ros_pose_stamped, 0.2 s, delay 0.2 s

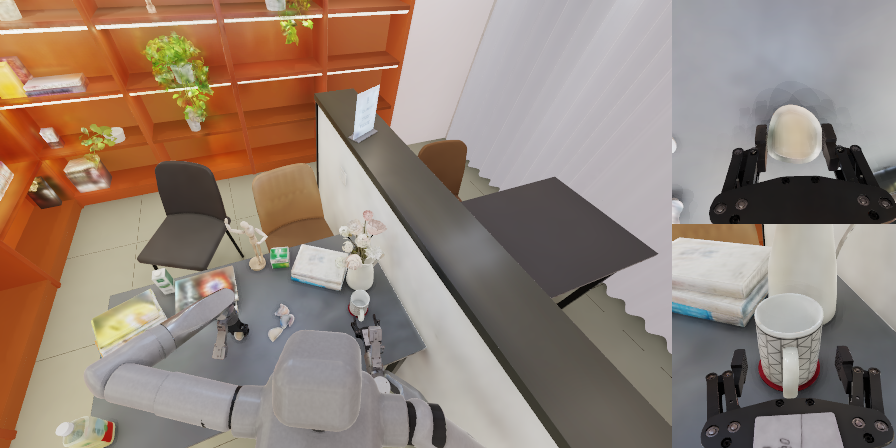R 351 -129 123, 97 17 -16, 17 -98 1, 69. L 295 362 35, 0 0 -100, 2 100 0, 42. Camera -97 -16 1176, 66 2 -75, 7 -100 3
right_pose: {position: {x: 0.3508, y: -0.1290, z: 0.1230}, orientation: {x: -0.758, y: -0.068, z: -0.646, w: 0.054}}
right_gripper: {position: 0.0686}
left_pose: {position: {x: 0.2948, y: 0.3617, z: 0.0350}, orientation: {x: -0.008, y: -1.000, z: 0.002, w: 0.000}}
left_gripper: {position: 0.0416}

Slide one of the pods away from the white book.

right_pose: {position: {x: 0.3509, y: -0.1289, z: 0.1233}, orientation: {x: -0.758, y: -0.068, z: -0.646, w: 0.054}}
right_gripper: {position: 0.0698}
left_pose: {position: {x: 0.2897, y: 0.3710, z: 0.0305}, orientation: {x: 0.004, y: -1.000, z: 0.001, w: 0.001}}
left_gripper: {position: 0.0000}
